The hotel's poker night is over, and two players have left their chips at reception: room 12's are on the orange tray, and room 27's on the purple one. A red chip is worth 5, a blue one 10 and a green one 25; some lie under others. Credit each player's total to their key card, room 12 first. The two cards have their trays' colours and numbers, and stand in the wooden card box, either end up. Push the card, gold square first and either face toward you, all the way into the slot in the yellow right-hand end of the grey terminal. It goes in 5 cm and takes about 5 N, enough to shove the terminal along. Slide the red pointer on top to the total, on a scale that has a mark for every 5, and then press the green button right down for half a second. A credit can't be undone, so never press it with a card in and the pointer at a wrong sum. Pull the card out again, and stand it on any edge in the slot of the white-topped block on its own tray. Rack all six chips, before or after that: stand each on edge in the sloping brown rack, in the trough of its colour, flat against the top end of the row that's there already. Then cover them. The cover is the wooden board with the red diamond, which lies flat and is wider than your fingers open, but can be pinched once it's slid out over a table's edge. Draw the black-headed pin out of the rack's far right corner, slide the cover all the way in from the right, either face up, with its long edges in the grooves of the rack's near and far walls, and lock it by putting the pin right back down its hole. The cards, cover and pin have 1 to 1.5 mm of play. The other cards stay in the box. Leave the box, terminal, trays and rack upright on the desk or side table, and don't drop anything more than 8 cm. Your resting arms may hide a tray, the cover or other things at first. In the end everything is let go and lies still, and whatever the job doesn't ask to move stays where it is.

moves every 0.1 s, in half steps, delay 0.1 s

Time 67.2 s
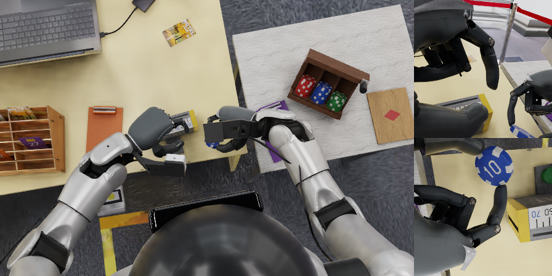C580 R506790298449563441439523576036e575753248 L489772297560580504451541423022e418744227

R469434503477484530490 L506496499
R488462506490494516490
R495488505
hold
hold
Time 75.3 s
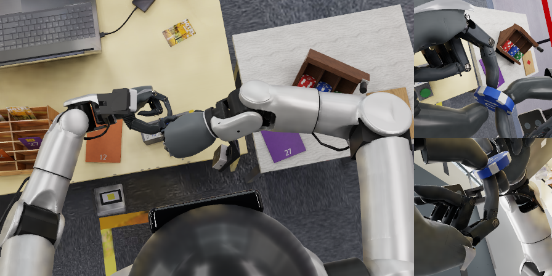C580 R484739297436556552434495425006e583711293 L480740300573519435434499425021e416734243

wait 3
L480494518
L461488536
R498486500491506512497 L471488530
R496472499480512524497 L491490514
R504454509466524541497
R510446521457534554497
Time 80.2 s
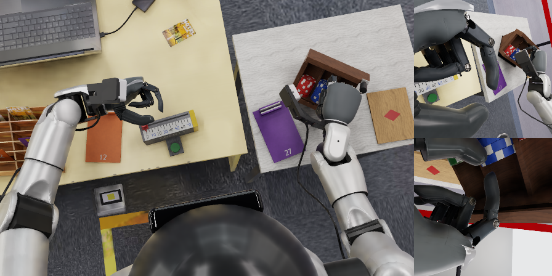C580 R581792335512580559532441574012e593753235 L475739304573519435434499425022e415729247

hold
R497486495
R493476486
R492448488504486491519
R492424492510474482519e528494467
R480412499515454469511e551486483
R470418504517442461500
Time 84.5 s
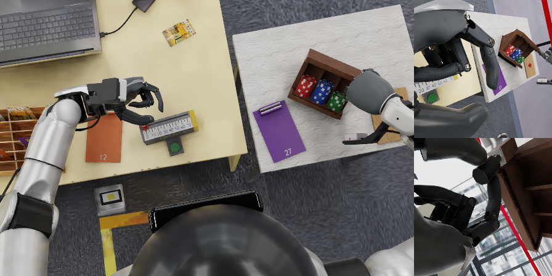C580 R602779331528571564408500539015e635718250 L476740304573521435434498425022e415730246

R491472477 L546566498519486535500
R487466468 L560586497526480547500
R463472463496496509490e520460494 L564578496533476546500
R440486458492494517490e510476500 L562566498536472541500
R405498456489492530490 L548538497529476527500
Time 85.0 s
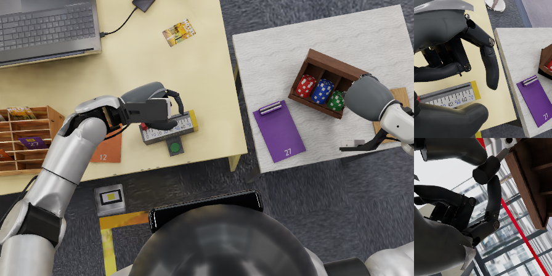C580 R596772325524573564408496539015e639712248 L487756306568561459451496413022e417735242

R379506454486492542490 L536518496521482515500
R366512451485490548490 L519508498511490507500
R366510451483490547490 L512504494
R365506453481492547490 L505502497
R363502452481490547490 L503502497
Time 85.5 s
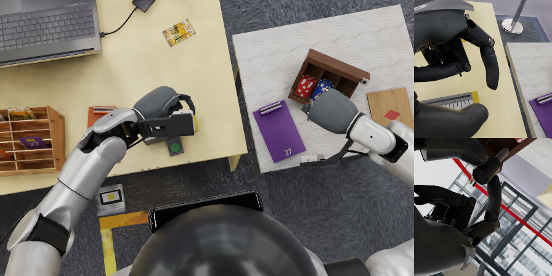C580 R566772315490582557413466535015e633722248 L493760306564572475461503408022e420739237

R362494456481490547490
R364490459481492547490
R362484465482492545490
R362480467480492541490
R363470471481490539490
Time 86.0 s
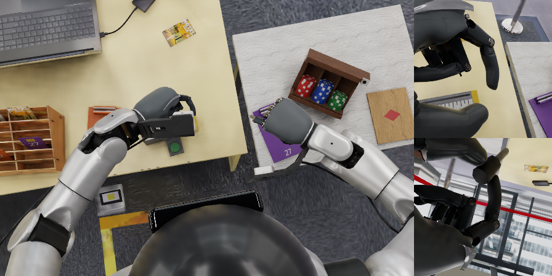C580 R532769306454578542430439537015e618738248 L493760306564572475461503408022e420739237

R363466473484488535490
R390468477488490526490
R416472481490492518490
R457488490494494509490
R483498492
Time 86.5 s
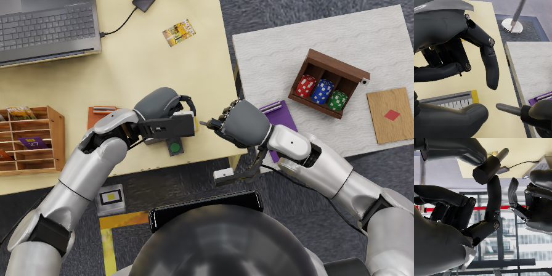C580 R506761301434569531444428541015e601747251 L493760306564572475461503408022e420739237

R497504495
R497502493
R497502493
R495502493
R497502495
R497502497
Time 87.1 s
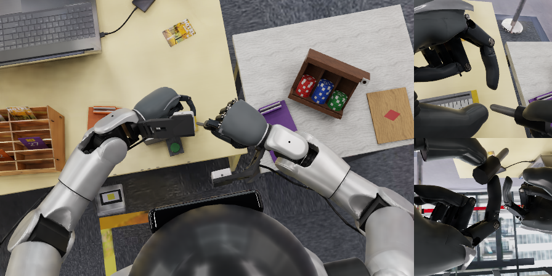C580 R505761301433568530444428540015e599748251 L493760306564572475461503408022e420739237

hold
hold
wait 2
L513512497500498498500
L524524493499498496500
L532532485
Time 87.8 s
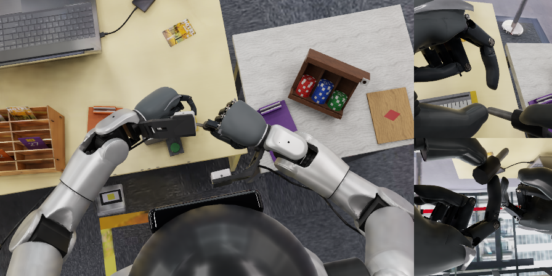C580 R505761301433569529444428540015e599748251 L494762306565572476462504408022e421740237

L530530486
L518516492498500500477
L507506495498500500477
L500502498500500500494
hold
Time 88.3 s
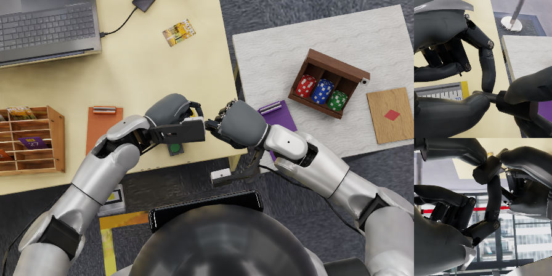C580 R505761301434569529444428541015e599748251 L499766304566571475462503408006e425741236

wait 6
R500498500500500500520
R500498500500500500520
R500500500500500500515
hold
hold
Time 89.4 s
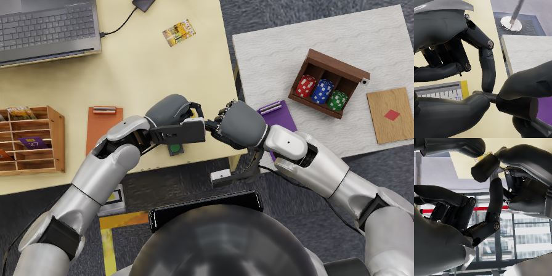C580 R505761300433569529443428540027e600748251 L499766304566571475462503408006e425741236

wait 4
R511490496
R520480492
R556478498498504491530
R587482505494506480530
R619496525492510472517
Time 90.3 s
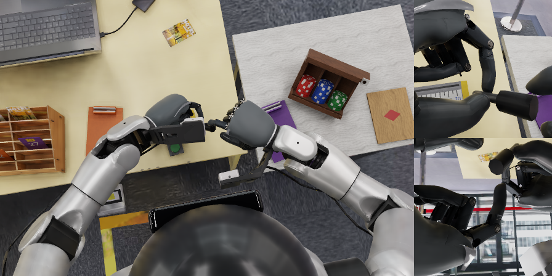C580 R512758300437572529441431542047e607744250 L499766304566571475462503408006e425741236

R634506541492512465500
R640510550492512465500
R637506554493512468500
R637508556493514468500
R637510558493514468500
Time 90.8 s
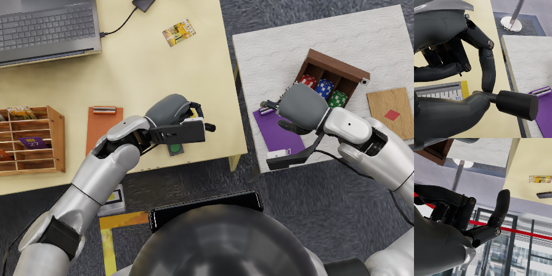C580 R545759311462588527430453554055e627729251 L499766304566571475462503408006e425741236

R636512560493514470500
R636514560492516472500
R636518560492518472500
R634522559490518471500
R633530557490520471500
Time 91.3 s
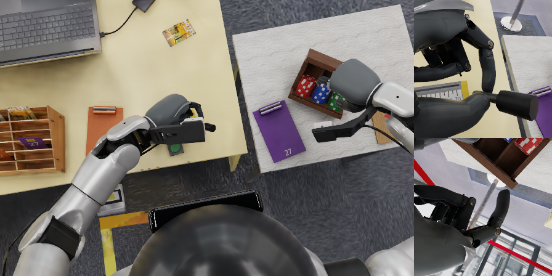C580 R579764325490597523429477566055e635717252 L499766304566571475462503408006e425741236

R629534554490522473500
R625548545490524473500
R622558542490524471500
R610578529486526472500
R600590521486530472500
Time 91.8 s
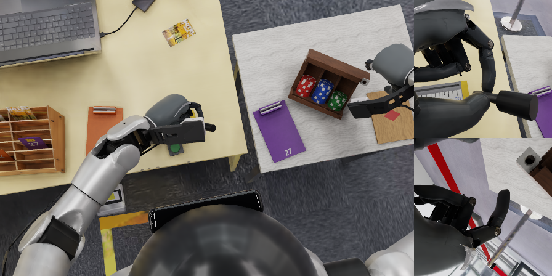C580 R613777337520597512441502581055e632717258 L499766304566571475462503408006e425741236

R576610499487530475500
R557622484489532475500
R531606474490524481500
R508580475492516490500
R501540488497508495500
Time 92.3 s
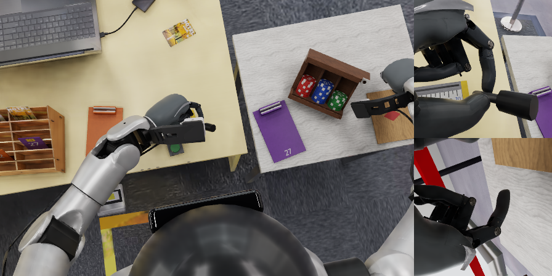C580 R629803335541591495465521592055e621726264 L499766304566571475462503408006e425741236

R497514495
hold
hold
hold
R502506500
R502510500
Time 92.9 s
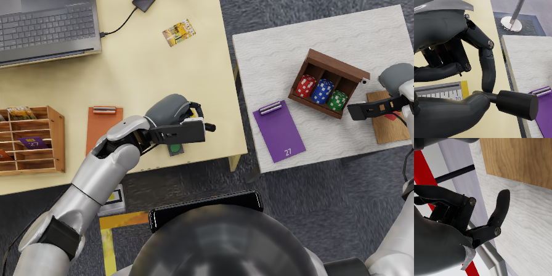C580 R629806334542591493468522592055e618728265 L499766304566571475462503408006e425741236

R500514502
R498514502
R498512502
R498508502
R500508502
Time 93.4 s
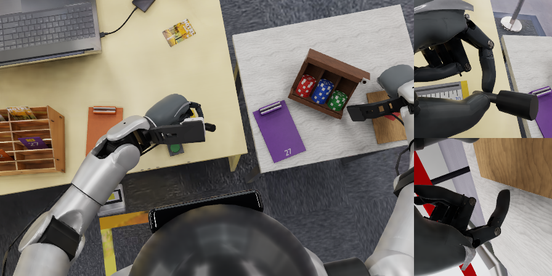C580 R630809334542591493468522592055e614729268 L499766304566571475462503408006e425741236

R500510502
R498512502
R500500500
R500500500500500500500
hold
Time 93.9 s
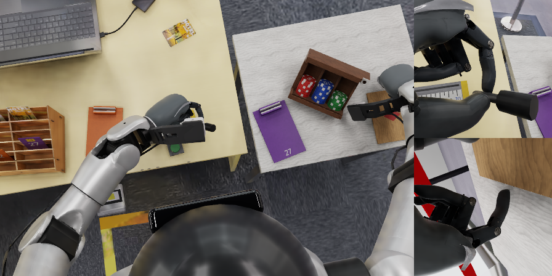C580 R630810335542591494467521592055e612729270 L499766304566571475462503408006e425741236

hold
hold
R501500494
R505500489
R510502474
R511500468
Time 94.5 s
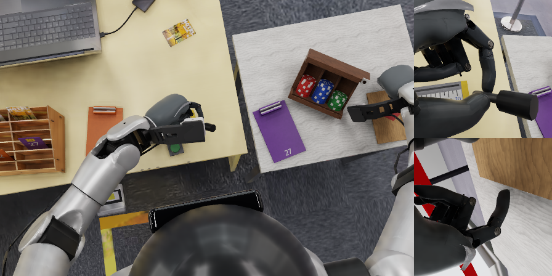C580 R630809334541591495467520592055e614730267 L499766304566571475462503408006e425741236

R515502462
R515502462
R513502462
R513502462498502500500
R513504462
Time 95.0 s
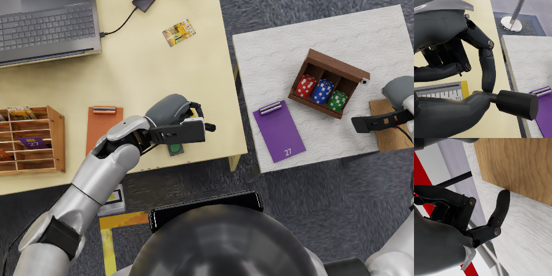C580 R633809326541591495467520592055e623729258 L499766304566571475462503408006e425741236

R513504462
R512502464
R514502464498502500500
R509502477
R504502491
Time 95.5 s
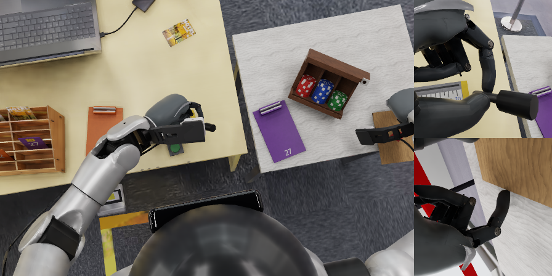C580 R635809318541591494468521593055e629727251 L499766304566571475462503408005e425741236

hold
hold
R500486502
R499472504
R467464499504508517472
R434466491508516537472
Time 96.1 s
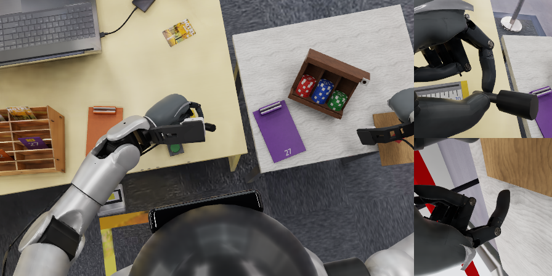C580 R634806318539592494469519593050e631725249 L499766304566571475462503408005e425741236

R412480480510528554487
R405488476510540564500
R417488477508546565500
R434480483508550563500
R462474487507556559500
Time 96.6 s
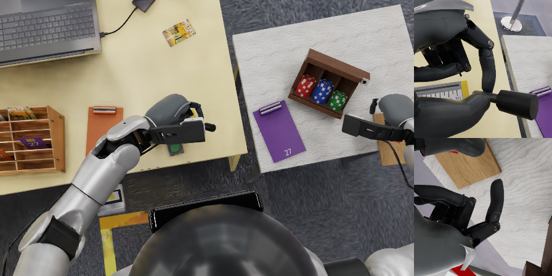C580 R612799315486599500497500600029e633727238 L499766304566571475462503408005e425741236

R478474487504558556500
R503476488502560556500
R515476489502560556500
R532482485500562553500
R541484481499564551500
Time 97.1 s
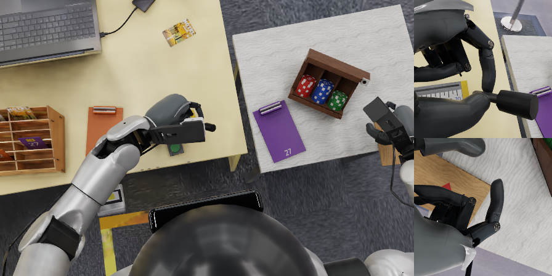C580 R611791314444579523548509587029e629733225 L499766304566571475462503408005e425741236

R553492473497564551500
R557496468498564553500e456528441
R560504460498564553500e449530443
R561508457498564555500
R561514450498562555500
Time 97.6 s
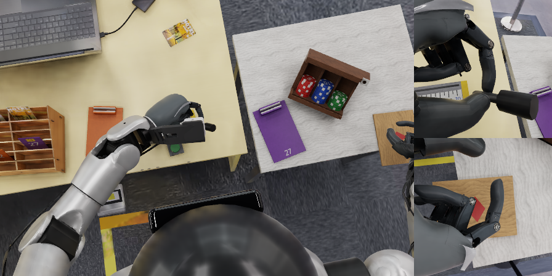C580 R625789307436550559577542548029e619739211 L499766304566571475462503408005e425741236

R555518447500562555500
R546528443501560558500
R540532441503558560500
R530538441504556562500
R521538445506554563500
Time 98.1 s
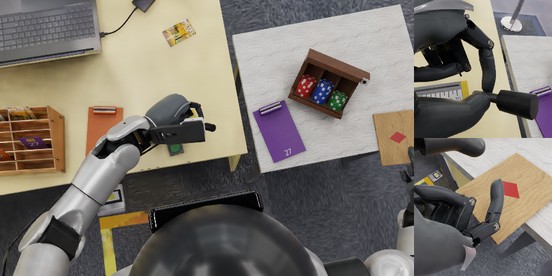C580 R637795294458519589559580510029e607744203 L499766304566571475462503408005e425741236

R510540449508552563500
R505540452512552564500
R507538442510540545500
R511536433506528526500
R494550472503512515500
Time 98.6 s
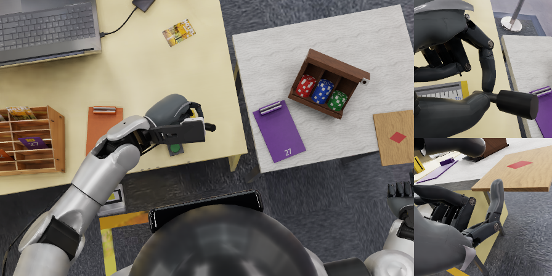C580 R641804280493498600515599503029e595748202 L499766304566571475462503408005e425741236

R473564519497500512500e483524549
R476542550501496506500e486524560
R490516553
R497504530
R499500512
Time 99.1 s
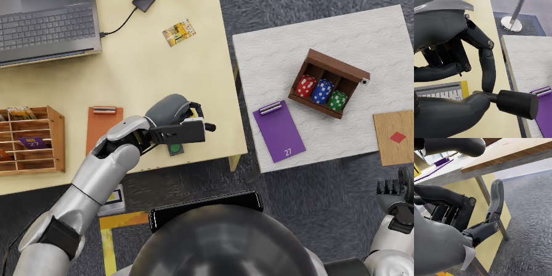C580 R638813285495497600509600503029e592752209 L499766304566571475462503408005e425741236

hold
hold
R498502520
R495502540
R495498550
R496498546
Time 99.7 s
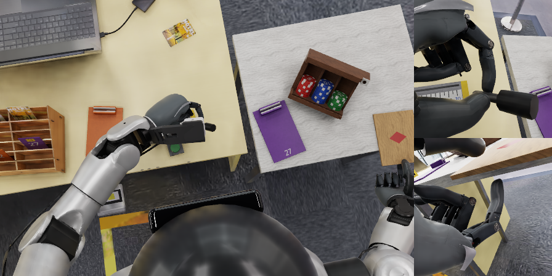C580 R637814290495498600509600503029e592753213 L499766304566571475462503408005e425741236

R498498528500502500471
R497500512500500500471
R498500502500500500494
hold
hold
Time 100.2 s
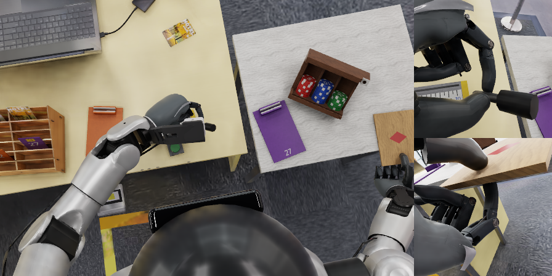C580 R637813295496498600509600503005e592753217 L499766304566571475462503408005e425741236

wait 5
R500486500
R500470500
R512450501504488484498
R522438501508478467498
R522444511518462449498
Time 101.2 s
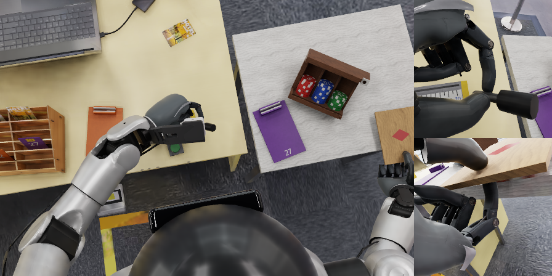C580 R637806296490496599516599505005e594752214 L499766304566571475462503408005e425741236

R514458522522448439498
R493472531523438446498
R476474542525434452498
R461474553527428461498
R454470559527422469498
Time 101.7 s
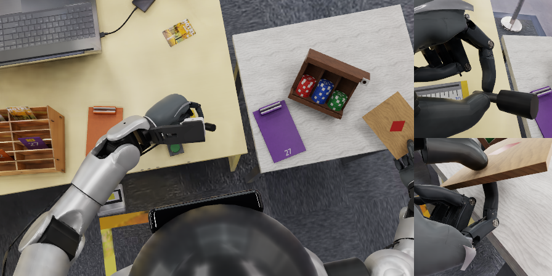C580 R634796303439491579546577544005e607748218 L499766304566571475462503408005e425741236

R468468552517438481498
R483468545509458490498
R492482525505478495498
R502492511502494498498
hold
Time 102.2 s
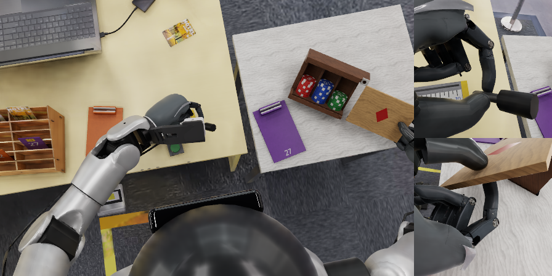C580 R627791312412494546531565569005e617742237 L499766304566571475462503408005e425741236

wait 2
R499500504
R496500507
R493500511
R491502512
R491500512500498500498
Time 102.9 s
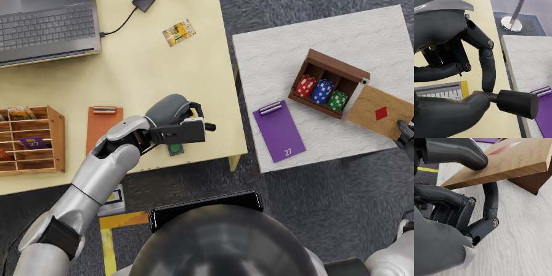C580 R626791314412494546532566569005e617742238 L499766304566571475462503408005e425741236

R491500510
R493504505
R492508498
R492506498
R493502503
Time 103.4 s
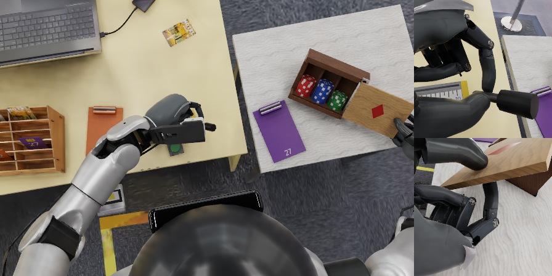C580 R625792315411494546531565569005e616742240 L499766304566571475462503408005e425741236

R497504505
R500508510
R498504510
R494500507
R491498504
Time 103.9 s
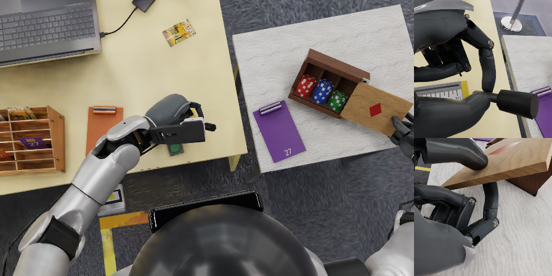C580 R624793317411494546531566569005e615742243 L499766304566571475462503408005e425741236

R489500504
R489500504
R489498504
R489498504
R493498503
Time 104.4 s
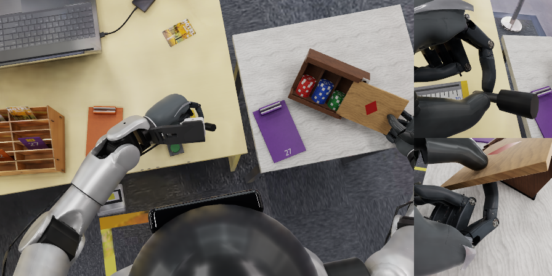C580 R621793318411494546531566569005e614744240 L499766304566571475462503408005e425741236

hold
hold
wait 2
R491500504
R482500508
R466498513
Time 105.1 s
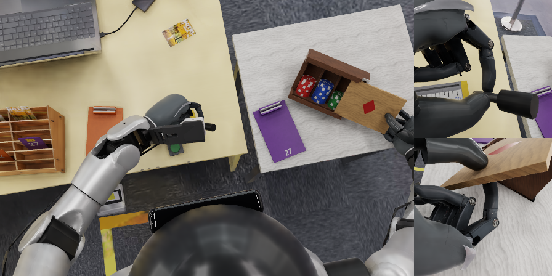C580 R619793319411494546531566569005e613745239 L499766304566571475462503408005e425741236

R457498517
R453498518
R453500518
R450500519
R448498519
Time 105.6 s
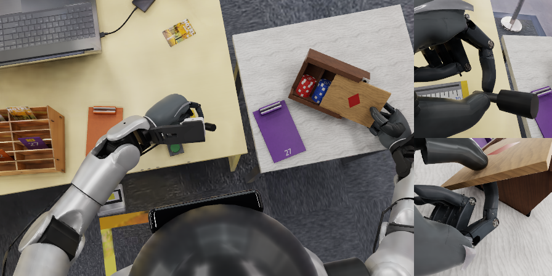C580 R609792323412494546532566569005e608748237 L499766304566571475462503408005e425741236

R448498519500498498499
R450498519
R468500513500498500518
R487500505500498500518
R496500501500500500512
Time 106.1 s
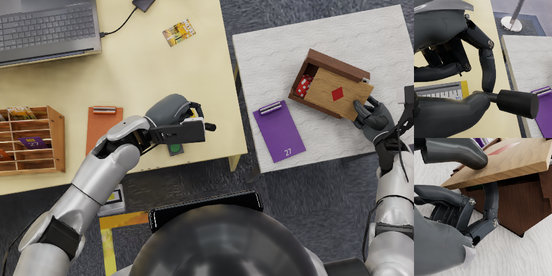C580 R599792327411495546532565569010e604750236 L499766304566571475462503408005e425741236

hold
hold
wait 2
R516502491
R534502485
R547500482
